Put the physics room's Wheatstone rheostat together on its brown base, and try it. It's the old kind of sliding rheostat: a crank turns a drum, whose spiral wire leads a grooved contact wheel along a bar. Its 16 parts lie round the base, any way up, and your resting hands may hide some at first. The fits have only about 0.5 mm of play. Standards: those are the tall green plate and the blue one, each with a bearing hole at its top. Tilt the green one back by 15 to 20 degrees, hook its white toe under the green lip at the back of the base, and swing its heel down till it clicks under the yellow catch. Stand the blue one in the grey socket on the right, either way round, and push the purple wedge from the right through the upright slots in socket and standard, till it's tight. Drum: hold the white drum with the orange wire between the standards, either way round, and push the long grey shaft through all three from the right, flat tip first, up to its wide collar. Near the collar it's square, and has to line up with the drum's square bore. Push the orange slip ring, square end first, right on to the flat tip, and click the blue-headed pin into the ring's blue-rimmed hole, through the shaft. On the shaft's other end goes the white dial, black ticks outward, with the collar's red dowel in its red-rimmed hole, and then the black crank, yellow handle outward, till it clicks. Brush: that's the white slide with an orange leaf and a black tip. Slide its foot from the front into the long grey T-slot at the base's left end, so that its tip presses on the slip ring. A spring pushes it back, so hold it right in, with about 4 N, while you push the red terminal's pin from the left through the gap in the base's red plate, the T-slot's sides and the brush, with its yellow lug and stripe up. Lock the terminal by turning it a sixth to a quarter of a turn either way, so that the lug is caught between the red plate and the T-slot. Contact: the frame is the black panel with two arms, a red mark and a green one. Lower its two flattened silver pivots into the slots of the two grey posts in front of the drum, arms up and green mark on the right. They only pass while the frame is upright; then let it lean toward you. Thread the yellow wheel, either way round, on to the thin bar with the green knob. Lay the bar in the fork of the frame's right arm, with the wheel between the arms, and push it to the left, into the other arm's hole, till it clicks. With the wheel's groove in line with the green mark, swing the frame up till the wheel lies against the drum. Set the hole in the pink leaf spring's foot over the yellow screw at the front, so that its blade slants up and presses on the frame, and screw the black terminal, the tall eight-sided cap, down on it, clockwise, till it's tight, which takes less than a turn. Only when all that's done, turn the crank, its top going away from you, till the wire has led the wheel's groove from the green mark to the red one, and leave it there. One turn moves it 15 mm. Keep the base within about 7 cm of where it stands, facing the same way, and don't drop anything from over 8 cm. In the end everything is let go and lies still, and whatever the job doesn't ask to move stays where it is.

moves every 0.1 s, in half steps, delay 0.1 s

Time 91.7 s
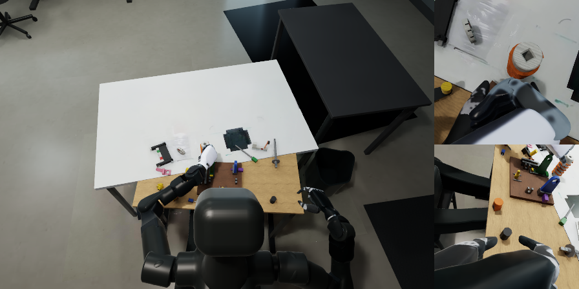C558 R591771346428566522503472596028e617783261 L486797417474586544583496556062e428775337

R514500502500506497500 L490494516522522521500e470474505
R513498504e512484487 L485494522520518519500
R513498504e512484487 L484492520519512515500
R508500500 L488494513512506508500
R506500500 L489500506
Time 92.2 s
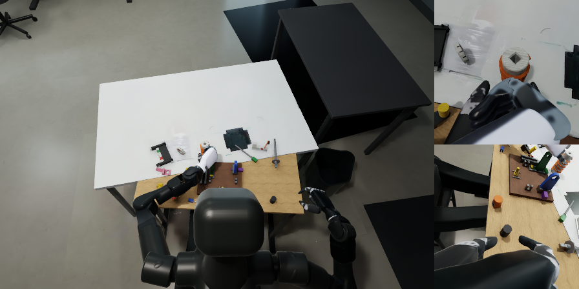C558 R592771346429567523504472596028e619781259 L486797419473574561592500540062e424772337

R504498501 L490500504
L490500504
L492500503
L492500503
L493500502
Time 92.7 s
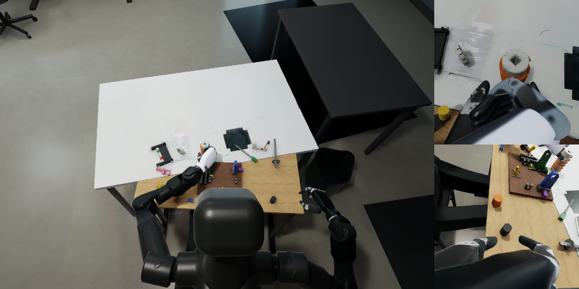C558 R593771346430567523505472596028e619781259 L486796420473573562592501540062e424772337

L496500502
hold
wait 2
L505490515503500500500
L506482531506500500500
L506484531
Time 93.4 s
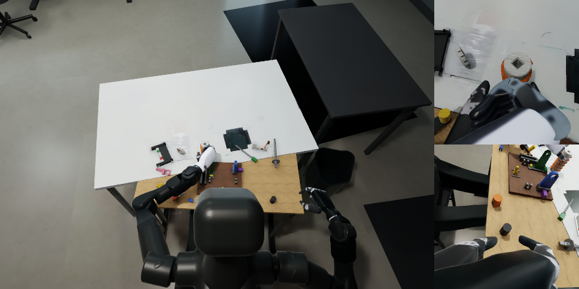C558 R593771346430567523505472596028e619781259 L484796422471572563591501541062e424771337

L512486522506502500500
L512490517
L510494510
L509498508
L507502510
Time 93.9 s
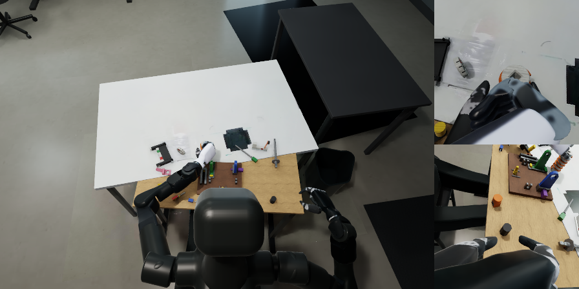C558 R593771346430567523505472596028e619781259 L484796426470570564591501541062e426770339

L506504508
L507500504
L508496500
L508496500
L508496500
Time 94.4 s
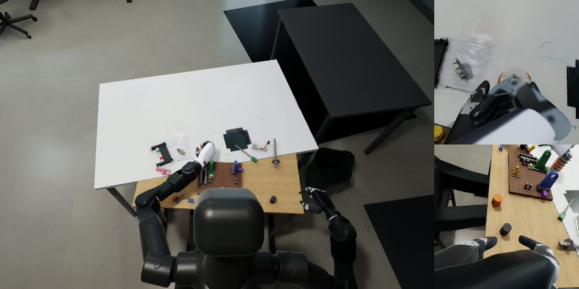C558 R593771346430567523505472596028e619781259 L483797428470570564591501541062e427770340

L507496498
L506496500
hold
hold
hold
hold
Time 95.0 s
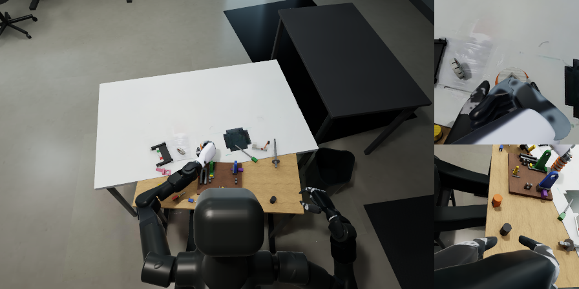C558 R593771346430567523505472596028e619781259 L484796428471570565591501541062e427770340

L500500500500502500460
L500500500500500500460
L497500500500500500460
L497500500500500500461
L497502500500500500460
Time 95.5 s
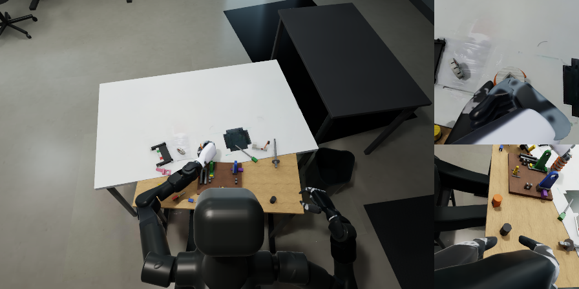C558 R593771346430567523505472596029e619781259 L485796428471570565592500540045e427770340

L497502500500500500460
L500488500
L500476500
L503466500
L500458503
L499456504
L499456504
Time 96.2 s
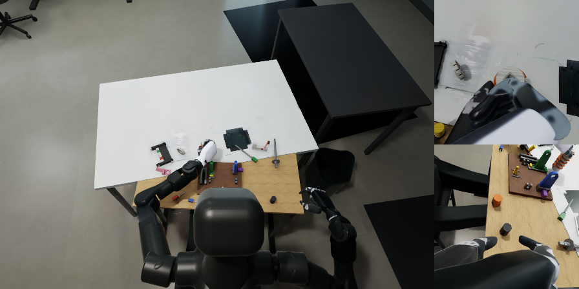C558 R593771346430567523505472596029e619781259 L486791427472571565592500539045e426768341

L500468503
L500482503
L499494501
L499496501
hold
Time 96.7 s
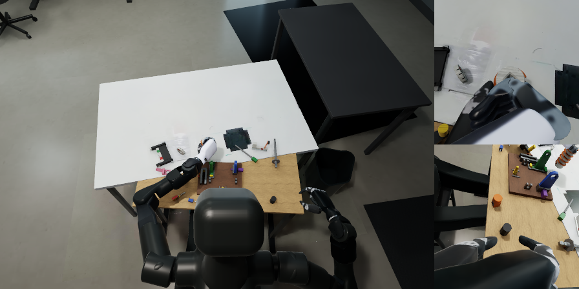C558 R593771346430567523505472596029e619781259 L486787428472570566592500539045e425766342

hold
L499496501
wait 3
R509474511503494503494 L505498491497500486490
R519446521503488506494 L510496484494498475490
R523442525504488504500 L505500483495496476490
R526432530506488503500e550440534 L504506482494496478490
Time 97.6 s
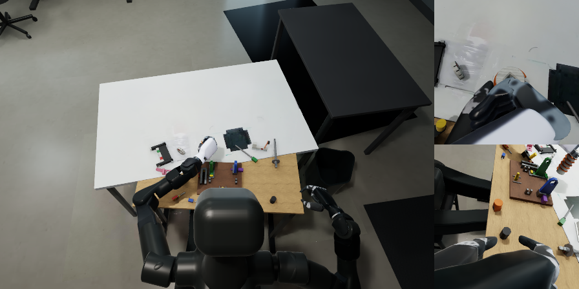C558 R594767348426564519502473596028e622777262 L487785426479574564591492540045e425767341

R525428529504486504500e553428531 L504510482492496476490
R533424532504486501500 L507506481494496475490
R523448522504490498500 L505506486495496482490
R518466539501488499500e531446537 L507506481494496478490
R517476555496482502500e531438554 L509504476491494466490
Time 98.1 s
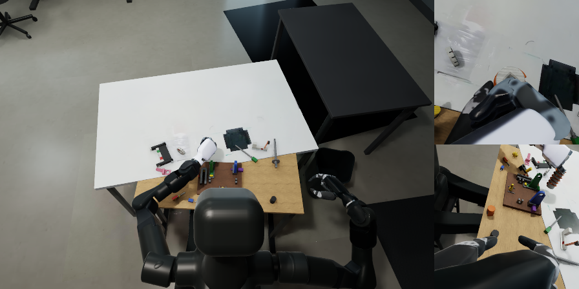C558 R599754354421561511491471595028e632765271 L487784423492580560587476544045e424772337

R516508559493488496500 L512504476491494466490
R504530554494492492500 L511510477491496472490
R490550546493492493500 L511510477491496475490
R491534530494496497500e499496527 L507506484495498482490
R489534529496494496500e499496527 L508506486495498482490
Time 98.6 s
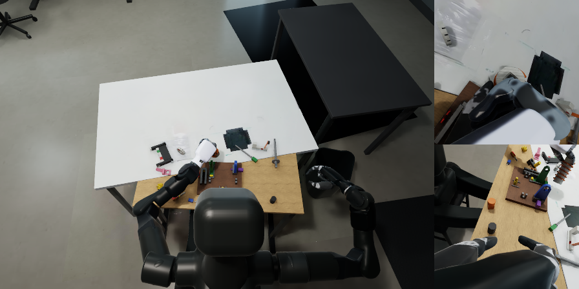C558 R601761365423564502485479597028e634760280 L489783419507583555578461548045e424777334

R489548531494492492500 L508506483494496478490
R490556540491492492500 L511502480494496475490
R488534530496494496500 L510506484495498482490
R485534530497494497500 L508506486495498482490e519534477
R485548533496492493500 L511504483494496478490e523540473
